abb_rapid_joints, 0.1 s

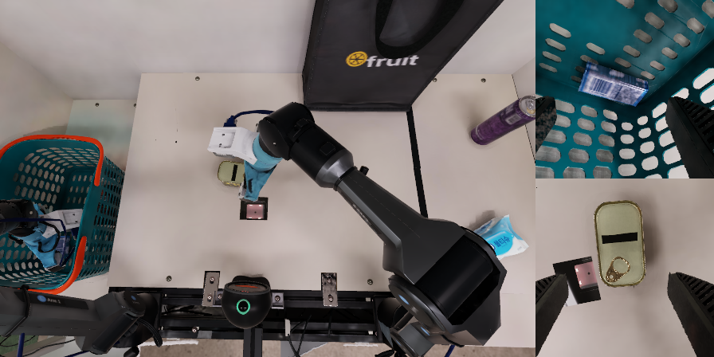R joints 40 111 -94 12 64 -40, 309 39 260, 6 29 -96, 98 -20 0, 84. L joints 48 114 -50 41 31 74, 147 583 80, -19 30 -93, -88 -48 2, 93. Camera 118 -10 844, 28 2 -96, 1 -100 -1
T_ROB_R: MoveAbsJ [39.7,111.5,-94.2,11.6,64.4,-40.3], vmax, fine, tool0;
T_ROB_R: g_MoveTo 84.4;
T_ROB_L: MoveAbsJ [47.7,114.0,-49.7,41.4,30.7,73.6], vmax, fine, tool0;
T_ROB_L: g_MoveTo 93.2;

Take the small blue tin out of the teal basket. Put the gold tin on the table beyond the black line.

T_ROB_R: MoveAbsJ [41.6,114.2,-94.1,11.6,59.5,-42.1], vmax, fine, tool0;
T_ROB_R: g_MoveTo 83.3;
T_ROB_L: MoveAbsJ [48.2,116.1,-49.7,45.4,28.9,69.7], vmax, fine, tool0;
T_ROB_L: g_MoveTo 93.4;
